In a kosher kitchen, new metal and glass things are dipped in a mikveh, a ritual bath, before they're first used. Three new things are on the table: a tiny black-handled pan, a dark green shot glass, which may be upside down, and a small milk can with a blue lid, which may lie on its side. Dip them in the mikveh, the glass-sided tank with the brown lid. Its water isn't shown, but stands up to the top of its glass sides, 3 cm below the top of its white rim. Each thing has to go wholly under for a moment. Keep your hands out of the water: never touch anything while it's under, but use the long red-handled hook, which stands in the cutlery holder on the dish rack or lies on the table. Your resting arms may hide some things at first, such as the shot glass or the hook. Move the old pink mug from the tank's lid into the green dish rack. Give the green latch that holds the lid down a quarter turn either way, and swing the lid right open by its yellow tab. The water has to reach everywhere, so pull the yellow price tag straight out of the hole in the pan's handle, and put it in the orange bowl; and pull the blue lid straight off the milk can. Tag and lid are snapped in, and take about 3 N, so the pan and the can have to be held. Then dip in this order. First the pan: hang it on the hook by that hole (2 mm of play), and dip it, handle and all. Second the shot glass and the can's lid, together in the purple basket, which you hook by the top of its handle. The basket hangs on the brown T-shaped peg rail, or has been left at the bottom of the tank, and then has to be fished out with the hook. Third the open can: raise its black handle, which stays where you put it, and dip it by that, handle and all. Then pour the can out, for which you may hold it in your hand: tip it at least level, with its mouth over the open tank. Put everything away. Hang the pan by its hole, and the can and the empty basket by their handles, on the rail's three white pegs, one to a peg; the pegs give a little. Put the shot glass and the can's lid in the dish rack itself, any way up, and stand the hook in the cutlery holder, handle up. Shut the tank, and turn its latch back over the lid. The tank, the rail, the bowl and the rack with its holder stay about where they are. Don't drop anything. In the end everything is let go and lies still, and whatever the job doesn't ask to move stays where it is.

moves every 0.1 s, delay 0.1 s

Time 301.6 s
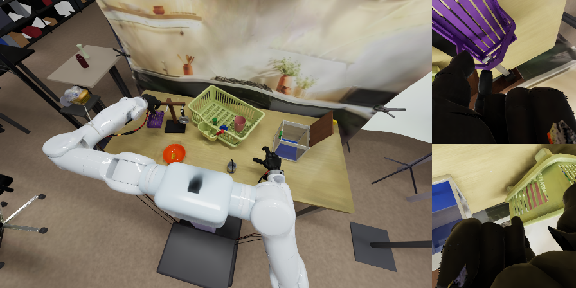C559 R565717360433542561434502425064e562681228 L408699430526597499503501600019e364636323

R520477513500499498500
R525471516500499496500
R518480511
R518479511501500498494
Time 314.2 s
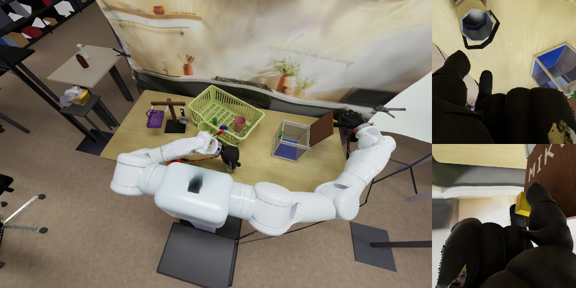C559 R655675389441566547448513416015e606655283 L524721349504597474600497504026e409688338

L505503495500502500500
L503503497
L501502498
hold
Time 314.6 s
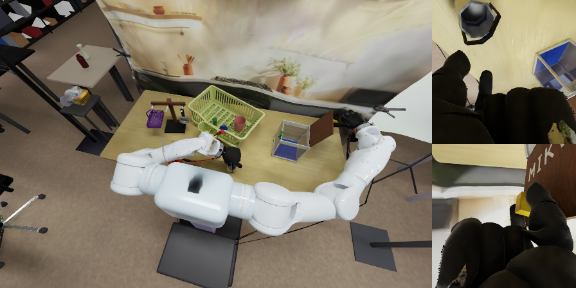C559 R655675389441566547448513416015e606655282 L525721348503597474600497502026e410688338

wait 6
R486497505497500493490 L500512503
R472493509495500487490 L501524506499500501500
R475495508497498490490 L500519504
R473498508497498490490 L500514501
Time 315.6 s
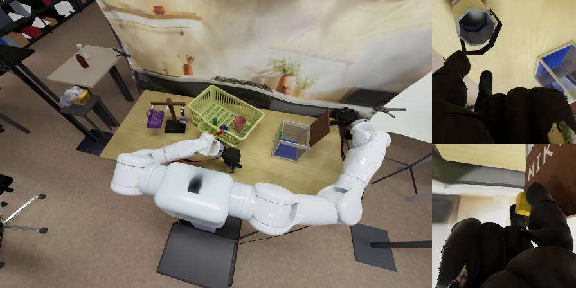C559 R649673391450574544449515415014e607655278 L525728350502596474600498502026e411689338

R469499510495500486490 L501515500
R474501508496498490490 L499513499
R473504508496498490490 L499510497
R470507509495500486490 L500511496
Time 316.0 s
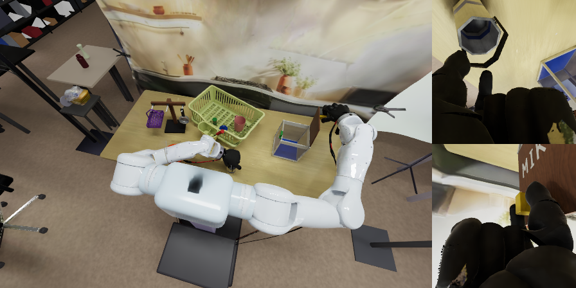C559 R640672394462583540451519415014e607655275 L526732350502596474600498502026e411689337

R474506507497498491490 L500509497
R474510507496498491490 L500504498500500501472
R472514508494500486491 L500500499500500500472
R476512507496499491491
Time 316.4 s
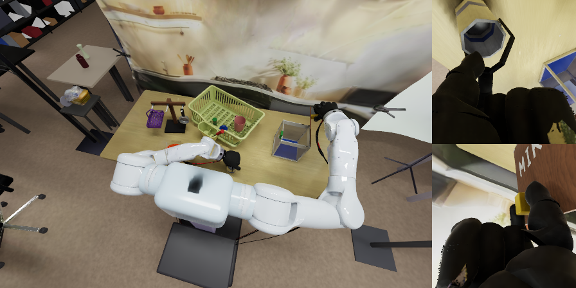C559 R631674397477591536454523414014e607656275 L526734349502596474600499502003e411689337

R476516506496499492491
R476519507494500486491
R480517506496499491491
R481520505496499492491
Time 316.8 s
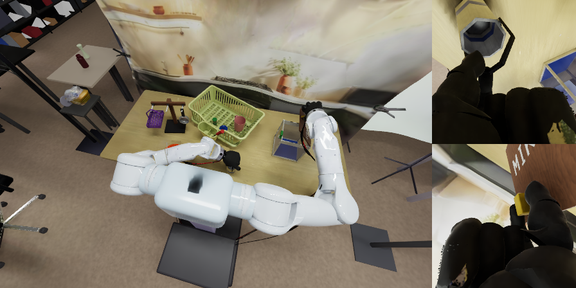C559 R621679401492595530459525412013e605659278 L526734349502596474600499502003e411690337

R481524505495501486491
R484520504495500491491
R486523503495500492491
R488524503495501488491
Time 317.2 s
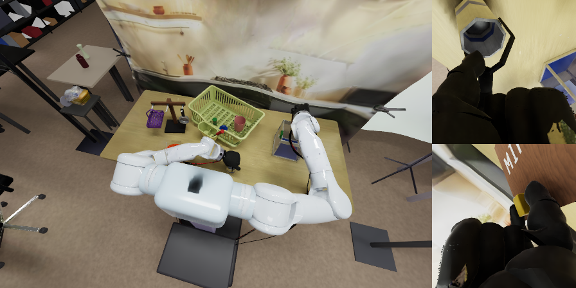C559 R614686403506596526463526411013e603662282 L526734349502596474600498502003e411690337

R488523502496500491491
R492520501496500493491
R494519500496500492491
R495518500496501493491
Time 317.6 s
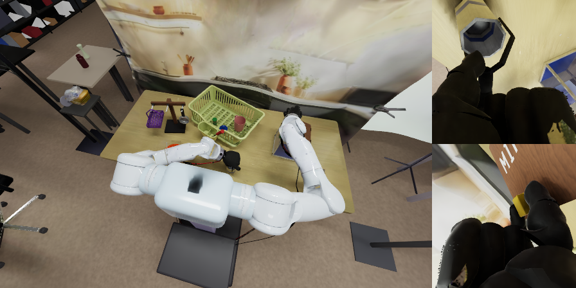C559 R610693404520596522467527410013e601666285 L526734349502596474600498502003e411689337

R497514500497501496492
R498512499498500497492
R499510499498500497492
R499511499498501497492
